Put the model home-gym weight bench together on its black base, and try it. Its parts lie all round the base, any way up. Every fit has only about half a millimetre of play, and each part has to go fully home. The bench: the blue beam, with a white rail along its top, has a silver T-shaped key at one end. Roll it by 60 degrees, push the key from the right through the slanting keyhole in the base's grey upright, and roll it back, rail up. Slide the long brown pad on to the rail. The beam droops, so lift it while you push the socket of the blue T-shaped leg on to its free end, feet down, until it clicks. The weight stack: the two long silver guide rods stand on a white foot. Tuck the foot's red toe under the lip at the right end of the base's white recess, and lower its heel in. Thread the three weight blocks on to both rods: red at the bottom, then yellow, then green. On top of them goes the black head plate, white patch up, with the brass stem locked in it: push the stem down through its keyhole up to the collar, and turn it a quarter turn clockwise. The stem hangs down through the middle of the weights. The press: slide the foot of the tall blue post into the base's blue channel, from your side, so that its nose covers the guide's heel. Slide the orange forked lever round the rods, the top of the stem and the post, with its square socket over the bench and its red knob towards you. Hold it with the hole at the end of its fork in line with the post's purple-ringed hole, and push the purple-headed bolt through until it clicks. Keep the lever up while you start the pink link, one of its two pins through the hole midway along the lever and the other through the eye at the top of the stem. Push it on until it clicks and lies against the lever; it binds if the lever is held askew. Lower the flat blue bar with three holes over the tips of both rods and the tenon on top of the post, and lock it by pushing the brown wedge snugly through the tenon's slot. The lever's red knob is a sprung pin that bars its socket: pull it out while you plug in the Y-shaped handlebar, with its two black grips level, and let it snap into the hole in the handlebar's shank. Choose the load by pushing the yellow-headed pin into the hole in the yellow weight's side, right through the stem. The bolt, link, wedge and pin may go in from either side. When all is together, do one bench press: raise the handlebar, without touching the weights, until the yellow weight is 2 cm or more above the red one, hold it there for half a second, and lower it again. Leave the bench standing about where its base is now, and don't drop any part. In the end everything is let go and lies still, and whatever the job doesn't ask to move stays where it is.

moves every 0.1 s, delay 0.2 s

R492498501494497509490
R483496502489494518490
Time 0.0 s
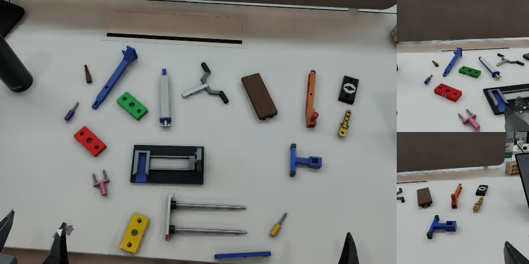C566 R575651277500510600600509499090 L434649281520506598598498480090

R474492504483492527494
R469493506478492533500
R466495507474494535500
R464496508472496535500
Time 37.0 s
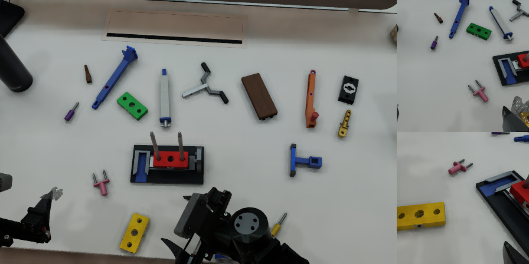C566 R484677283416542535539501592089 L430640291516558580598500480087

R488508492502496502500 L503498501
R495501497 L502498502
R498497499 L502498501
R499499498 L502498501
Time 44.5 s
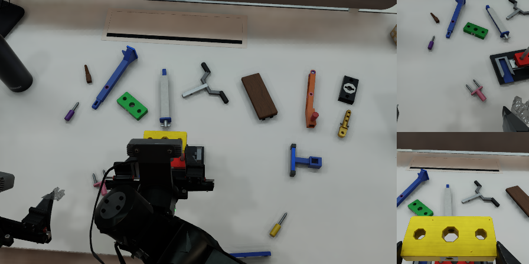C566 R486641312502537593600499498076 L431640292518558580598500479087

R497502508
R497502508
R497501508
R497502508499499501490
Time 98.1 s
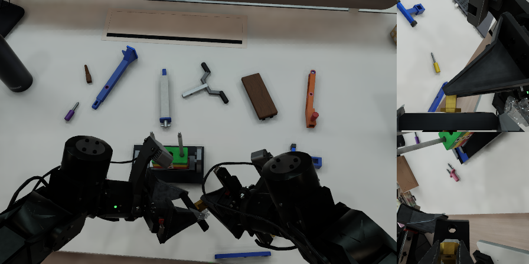C566 R503644287430565529549573453016 L500643285590543505536431437076

R497500497
R497500497
R497499497
R497499497
R497499498
R500500500500500500490
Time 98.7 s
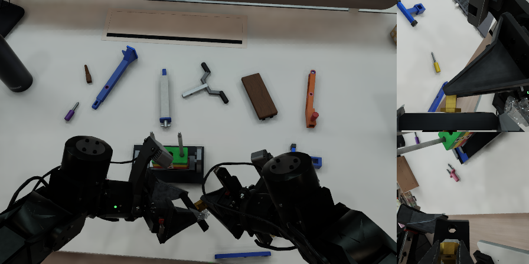C566 R503644287430565529548573452016 L500643285590543505536431437076

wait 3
R499500499
R497500498
R498500498
R498500498
R498500498 L501498500510499507490
R498500498 L501497499520497514490
R497500498 L501498499527495519490
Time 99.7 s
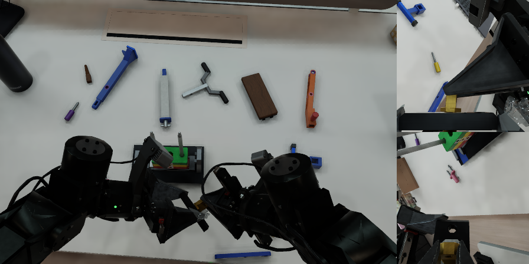C566 R503645287431566530548573452016 L500643285589545506538434435076

R498500499 L501498499528495520490
R498499499 L502498500529495520490
R498499499 L502498500529496520490
R498499499 L502498500529496520490
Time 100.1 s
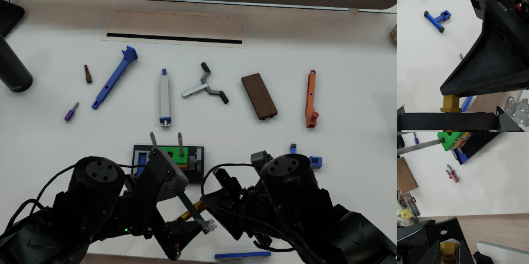C566 R503645287431566530548573452016 L500643285574559531555473421076

R498499500 L502498500530495520490
L502499501530495519490
L502499502529495519490
R499498500 L502498502529495520490
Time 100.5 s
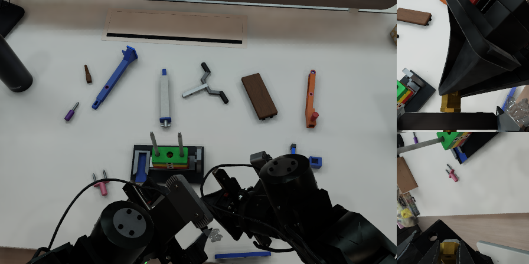C566 R502645287431566529549573452016 L500643284556560557560519422076

R499498500 L502498502530495520490
R499498500 L502498502529495519490
R499498500 L502498502527495518490
R499498500 L501498503517496511490
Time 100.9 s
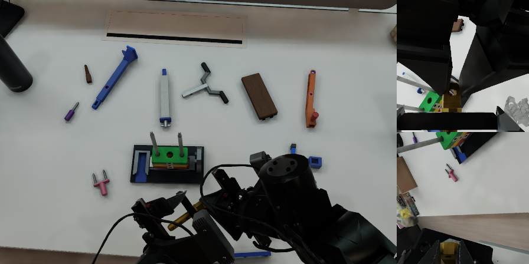C566 R502645287431566529549573452016 L500644283538546580553560440076

L501497503507498503490
L502498502
L502499501
R500500498 L502499501
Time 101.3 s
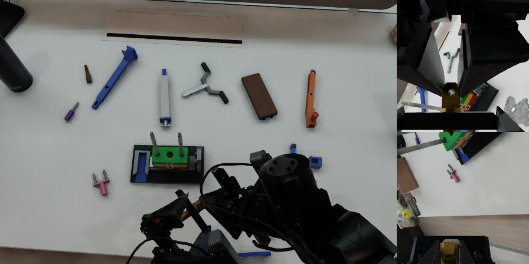C566 R502645288430565530548574452016 L500644284532538587548573451076

R500500498 L502499501
R500500498 L502499501
R500500498 L502499501
L501499501
R500500498 L500500500500500500490
R500500498 L500500500500500500514
R500500498 L500500500500500500514
L500500500500500500512
R507502507501504498490 L494503502500497503500
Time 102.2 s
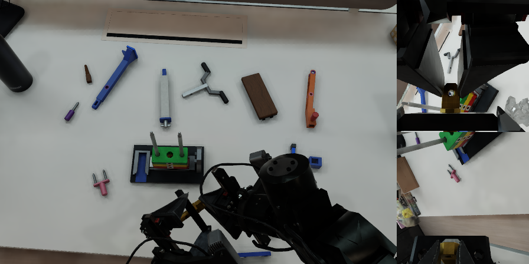C566 R500644285428564526548574453016 L502643283535537586548572450087

R507502509502504497490 L493504502500497503500
R505502506501503498490 L494504502500497503500
R503501504 L495504502
R501500502 L494500493
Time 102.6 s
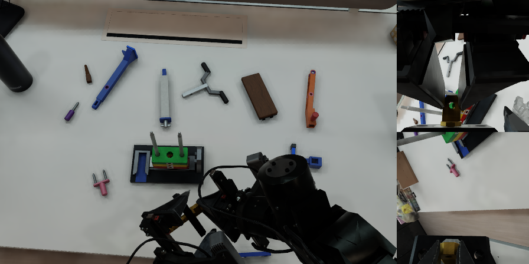C566 R502645286429565528549573452016 L501642283534537587548572451089

L493496486
L493494484
L495498490
L495500492
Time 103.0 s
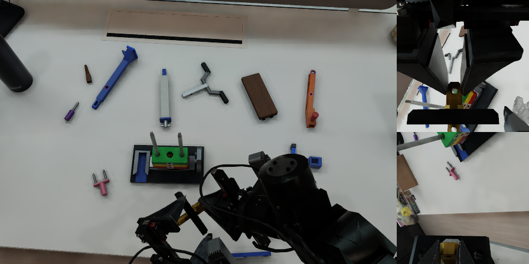C566 R502645287430565528549573452016 L499641280533537587547573451089

L495499492
L496497492
L496498493
L496498493
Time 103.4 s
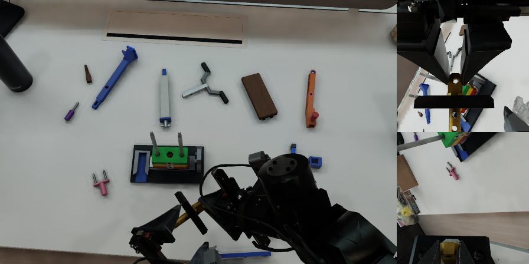C566 R502645287430565529548573452016 L498640277532537587547573451089

L496497493
L497498494
L498499497
hold
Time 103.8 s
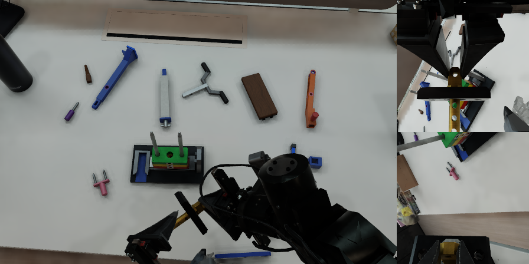C566 R502645287430565529548573452016 L497639274532537587547574451089

hold
hold
hold
hold
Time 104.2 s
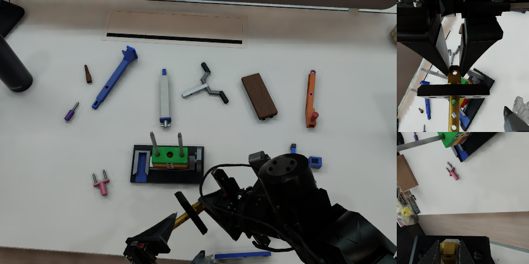C566 R502645287430565529548573452016 L497639274532537587547573451089

hold
L489493500497498498500
L477486501495496496500
L457491511490492493500
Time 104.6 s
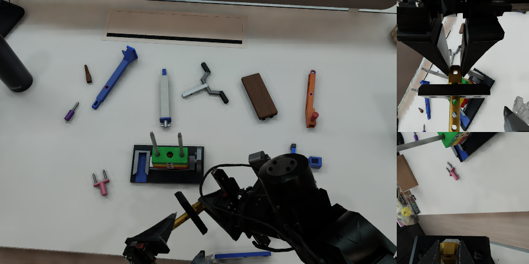C566 R502645287430565529548573452016 L496638274531538587548573451089

L443502521486489491500
R496501509508500493490 L433512524483487487500
R492501518515500485490 L432519521482486484500
R487500526524499477490 L432520518482484480500
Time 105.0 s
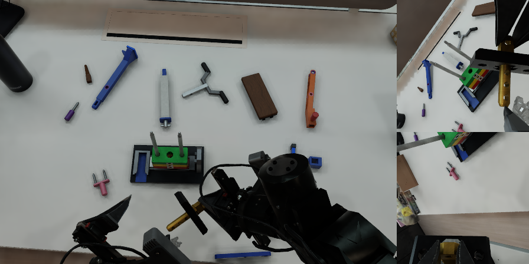C566 R501645288432566530550573453016 L475635282523546586565558451089

R486500530528498471490 L432519516483483476500
R486497529530497468490 L435514512486482473500
R487494528530498466490 L439509509489482471500
R488489524529498465490 L455504504494487476500
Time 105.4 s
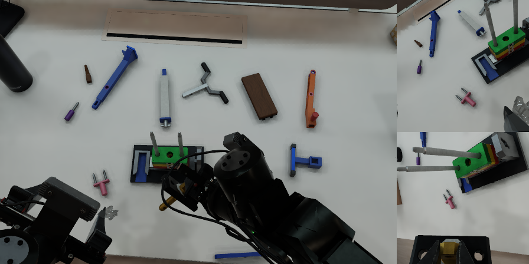C566 R495644298453573550574563478016 L446640290515557581590526465089

R488486521529499464490 L470502501497492481500
R490483517528500464490 L488502500499498489500
R490481514528501463490 L499503500499501495500
R493485514523502469490 L504502500
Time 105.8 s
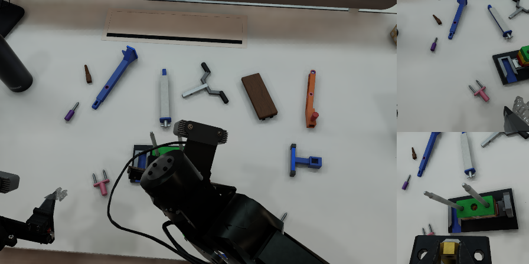C566 R488640306481565573595530498016 L430640292515557580598501480089

R496489516518503474490 L503502500
R501492512511503485490 L503502500
R504493506507503493490 L503502500
R504493501504502498490 L502502500
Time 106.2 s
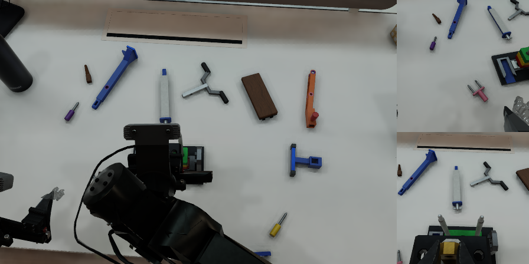C566 R484638311499552585600499502016 L431640292517557580598500479089

R504494501503502499490
R504495501502502498490
R504495500502502498490
R504496500502502499490
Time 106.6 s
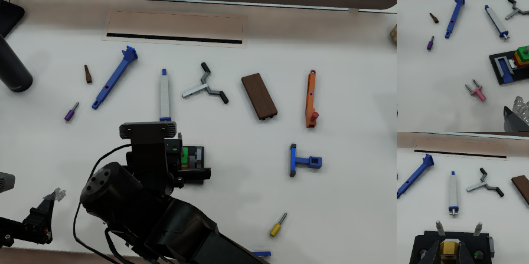C566 R484637312499551586600498502016 L431640292518558580598500478089

R503498500
hold
hold
hold
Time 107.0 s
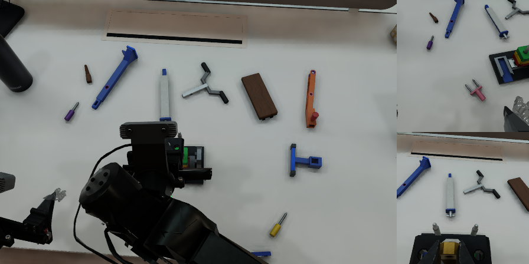C566 R485636312501550587600496501016 L431640292518558580598500478089

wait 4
R500500503
R500501506
R500501508
R500502509
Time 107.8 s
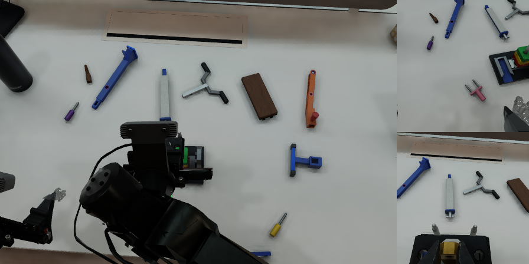C566 R485636312501549587600497500016 L431640292518558580598500478089

R498503509
R497504507
R496505507500499501490
R496505508
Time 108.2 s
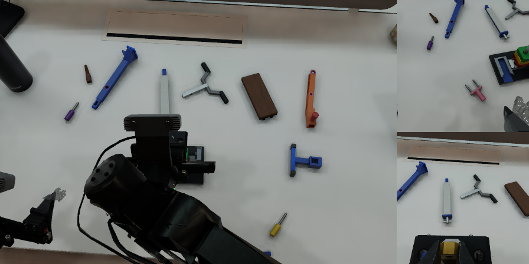C566 R486635315503548587600496499016 L431640292518558580598500478089

R496505508
R497506508
R496505508
R496504508
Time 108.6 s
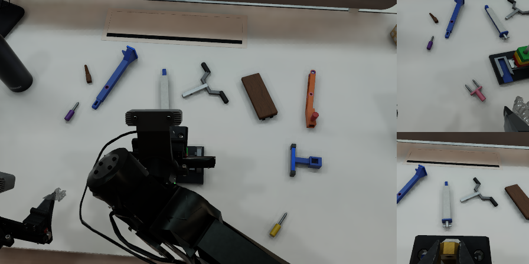C566 R486636317503548588600497499016 L431640292518558580598500478089

R496505507
R496507507
R496507506
R496508505
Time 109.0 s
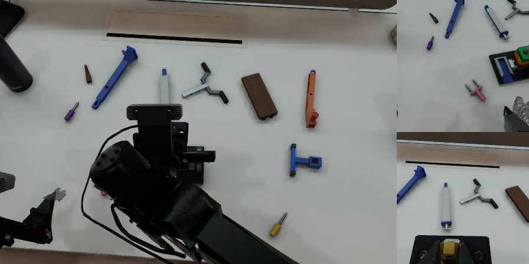C566 R486636320503548588600497499016 L431640292518558580598500478089

R495509503
R495511502
R496514501
R497515501
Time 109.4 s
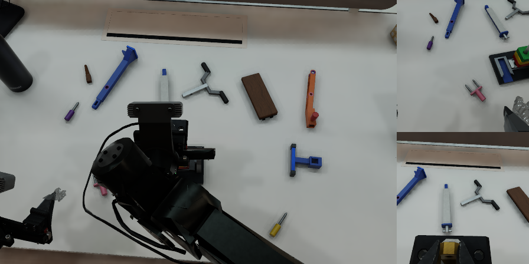C566 R486638321502547588600497499016 L431640292518558580598500478089

R497512501
R497513500
R498513501
R498513501
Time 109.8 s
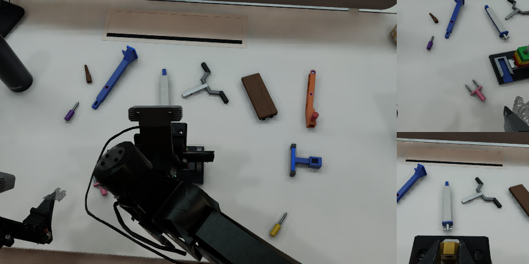C566 R486640321502547588600498499016 L431640292518558580598500478089

R498513501
R498514501
R498514501
R499513500
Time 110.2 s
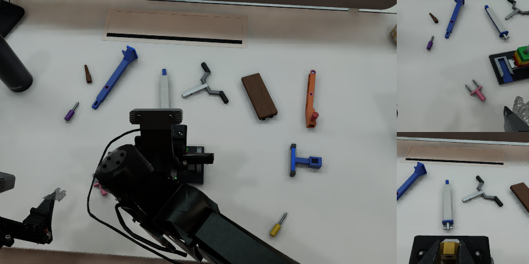C566 R486642321501547588600499499016 L431640292518558580598500478089

R499509501
R499507501
R499507501
R499507501
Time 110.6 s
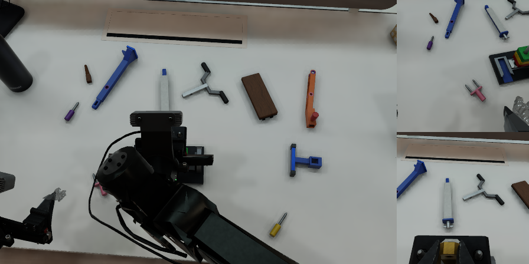C566 R486644321501547588600498499016 L431640292518558580598500478089

R499505500
R499503500
hold
hold
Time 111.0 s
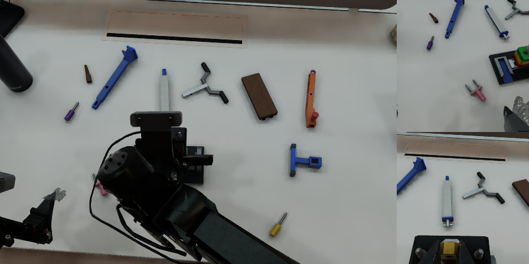C566 R485645321501548588600497500016 L431640292518558580598500478089

R500508500
R499513500
R499516500
R499510500
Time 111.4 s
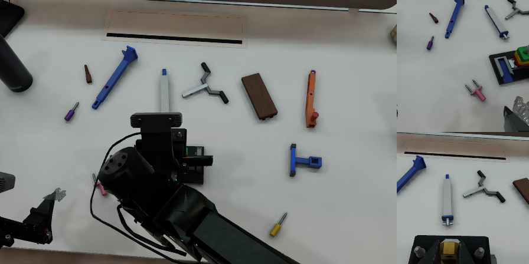C566 R485648321501549587600497500016 L431640292518558580598500478089

R500508501
R500507501
R500509500
R500509500
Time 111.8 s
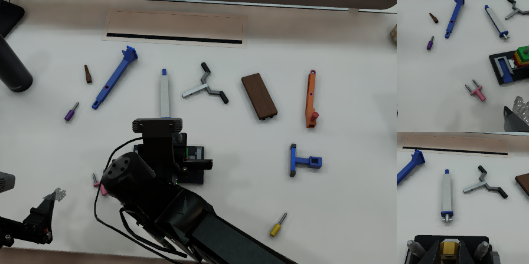C566 R485652321501549587600497500016 L431640292518558580598500478089

R500509500
R500509500
R500506501
R500503500
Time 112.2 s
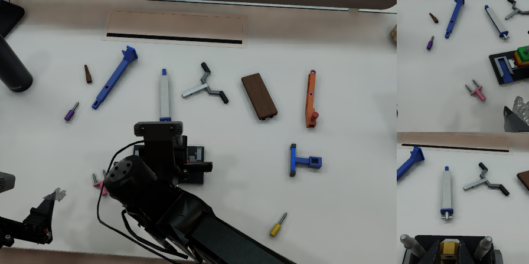C566 R485655321501549587600497500016 L431640292518558580598500478089

hold
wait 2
R500504500
R500506500
R500507500
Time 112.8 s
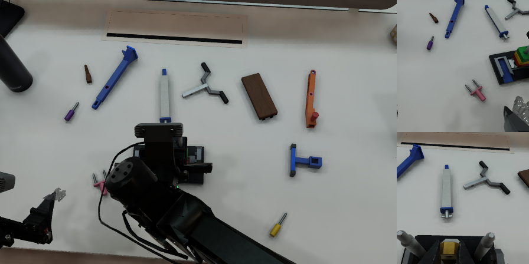C566 R485656321501549587600498500016 L431640292518558580598500478089

R500507501
R500508501
R500507501
R500507501
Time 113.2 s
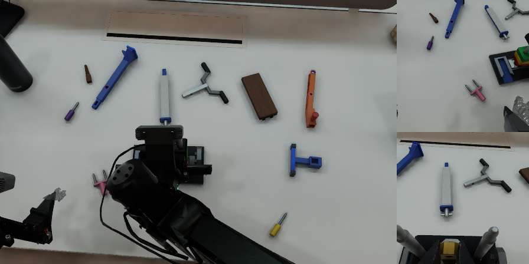C566 R485658321501549587600498500016 L431640292518558580598500478089

R500507501
R500507501
R500507501
R500507501
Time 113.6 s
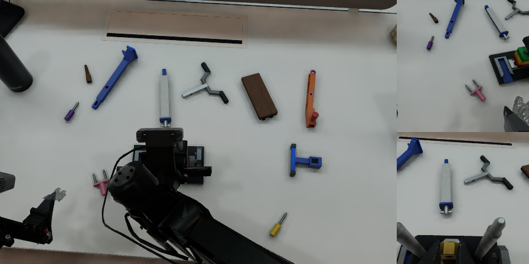C566 R485661321501549587600497500016 L431640292518558580598500478089

R501507501
R501507501
R500507501
R500507501
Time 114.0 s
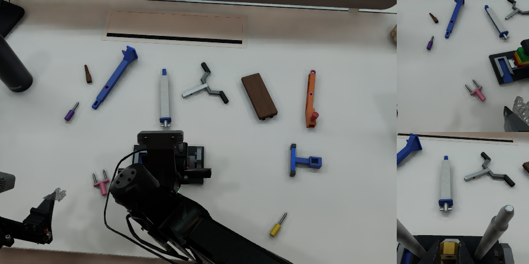C566 R485663321501549587600498500016 L431640292518558580598500478089

R500507501
R501507501
R501506501
R501503501
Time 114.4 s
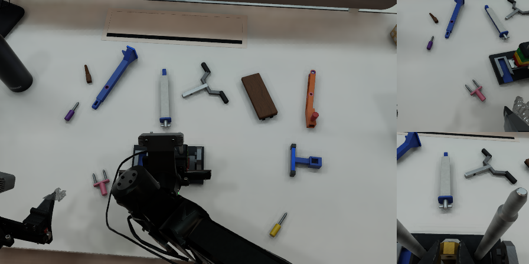C566 R485666321501549587600497501016 L431640292518558580598500478089

hold
hold
hold
hold
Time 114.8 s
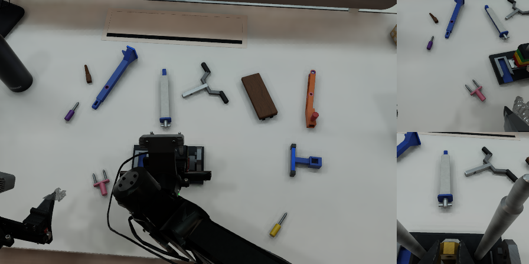C566 R485667321501549587600498501016 L431640292518558580598500478089

R501499500
R501499500500500500514
R501499500500500500507
hold
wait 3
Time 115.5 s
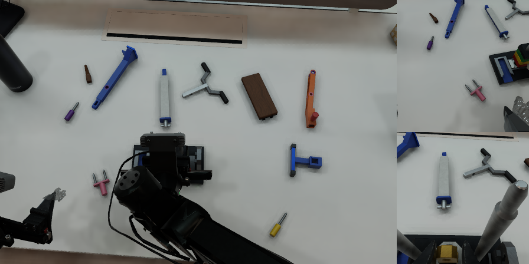C566 R486667322501548588600498500023 L431640292518558580598500478089

hold
R499497493
R499495489
R498494488
R500496492
R502497494
R502497494
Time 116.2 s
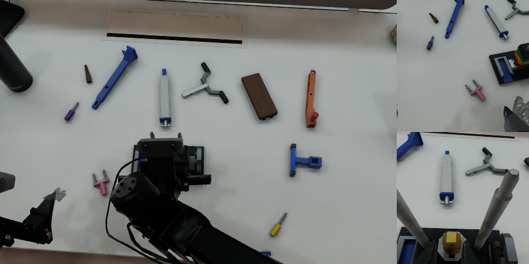C566 R485665318500549587600497501023 L431640292518558580598500478089

R501496493
R500496493
R501497494
R501498496
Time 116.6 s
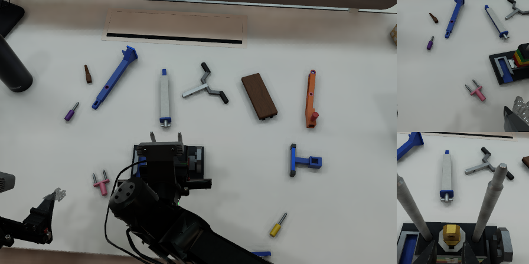C566 R485664316500549587600497501023 L431640292518558580598500478089

R501499498
hold
hold
hold
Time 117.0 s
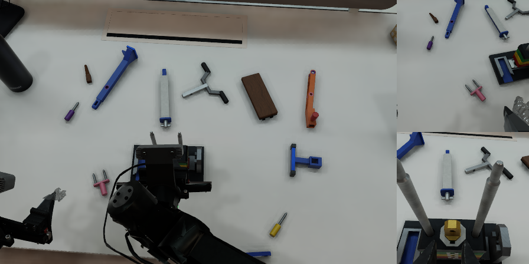C566 R485663315500549587600497501023 L431640292518558580598500478089

R508490498 L502494513500501500460
R515480496499501500500 L503489525500503501460
R532471499497500500500 L506484543500505501461
R547470503495500499500 L508482555500506501480
R558475505493499498500 L510488564501507501492
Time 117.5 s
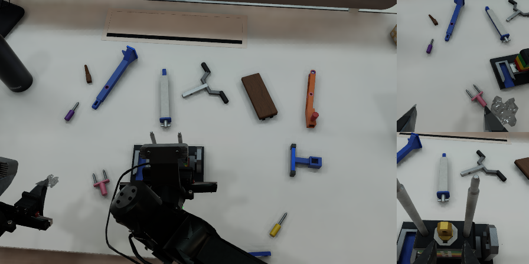C566 R491656313501549587600498501023 L432638300520560578597499476044

R561479503493498498500 L510494567501507501500
R563484497493497498500 L510504568501507501500
R563486494493496499500 L510509567501507501500
R564490489494495500500 L511517565501507501500
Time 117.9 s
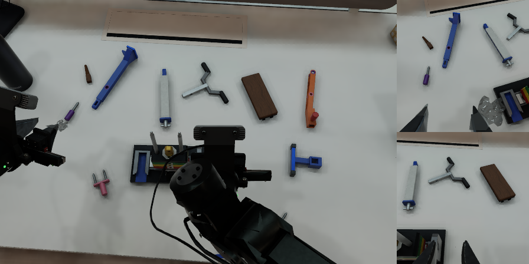C566 R516645314503555583600497499023 L436638326525561575595499469037

R563493486494495500500 L511522563501507501500
R562496482495494500500 L511529559501506501500
R560497478496494500500 L511533556501506501500
R557500472497493500500 L511539551501506501500
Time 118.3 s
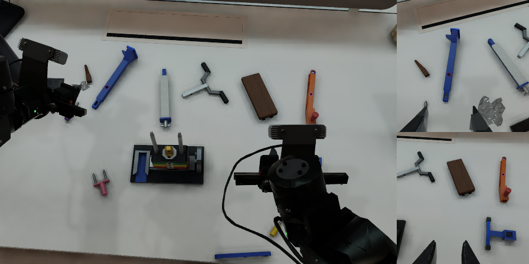C566 R542640308500560580600499501023 L440649351530563572592499462037

R555501468498492501500 L511543548501506500500
R547503465500491501500 L511545541501506500500
R540504463502491500500 L511543535502505500500
R526505469503492499500 L509533525502504500500
